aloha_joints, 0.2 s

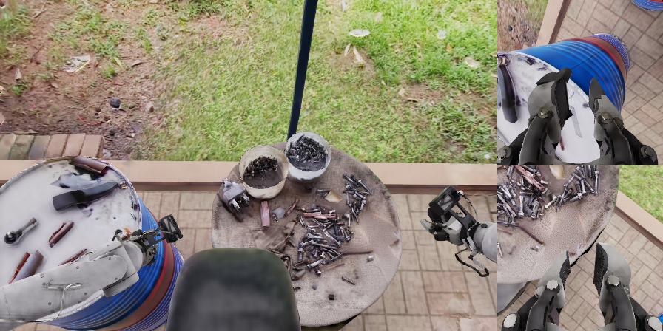R joints 98 -38 -126 -91 -1 -50 -6, 399 -492 192, 54 45 -71, 64 -77 0, 27. L joints 118 17 -112 -140 25 8 -51, 348 254 106, 48 -7 -87, -79 -47 -40, 18. Camera 64 -34 1136, 46 2 -89, 2 -100 -1
[2.052, 0.297, -1.954, -2.449, 0.435, 0.142, -0.897, 0.15, 1.707, -0.666, -2.207, -1.587, -0.014, -0.880, -0.103, 0.22]

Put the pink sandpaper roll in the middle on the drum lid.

[2.251, 0.624, -2.200, -2.391, 0.262, 0.245, -0.805, 0.16, 1.707, -0.666, -2.207, -1.587, -0.014, -0.880, -0.103, 0.23]
